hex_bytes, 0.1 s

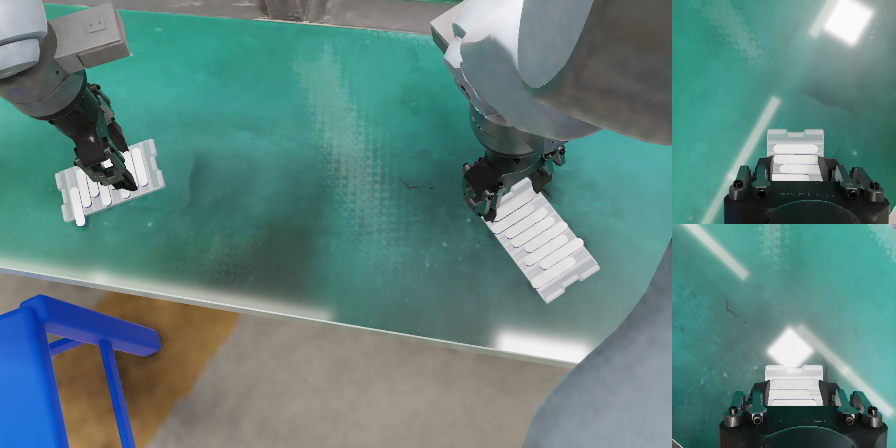R 33 844 345, 0 100 0, 86 0 52, 53. L -386 844 418, 0 100 0, 29 0 -96, 49. Camera 861, -16 92 36, 98 17 0

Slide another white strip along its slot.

7CE7FC8068008008004957FB8017DE8008008006A1
